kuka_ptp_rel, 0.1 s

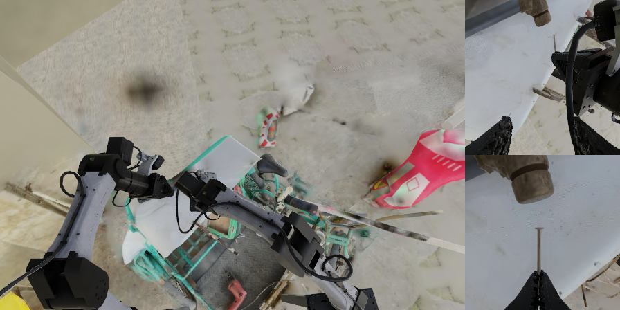R joints 50 138 118 -54 6 54, 353 90 39, 25 15 -96, -7 -98 -17, 3. L joints -5 107 97 -76 31 5, 356 197 164, 0 -52 -85, -19 -84 51, 47. Camera 70 2 916, 47 -3 -88, -9 -100 -2

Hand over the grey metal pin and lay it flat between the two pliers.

R: PTP_REL {A1 -0.02, A2 -0.14, A3 -1.05, A4 1.13, A5 -0.10, A6 -0.10}
R: GRIP(0.0)
L: PTP_REL {A1 0.03, A2 -0.57, A3 -0.45, A4 0.14, A5 -0.58, A6 -0.10}
L: GRIP(47.3)
